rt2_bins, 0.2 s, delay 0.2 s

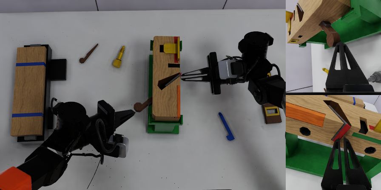R 370 -56 133, -7 99 -10, 96 9 26, 6. L 278 84 124, 43 -79 -44, -62 9 -78, 0. Camera 75 57 913, 30 0 -95, -2 -100 0

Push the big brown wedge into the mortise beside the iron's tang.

0 128 128 128 128 128 128 243 129 125 128 128 128 128 255
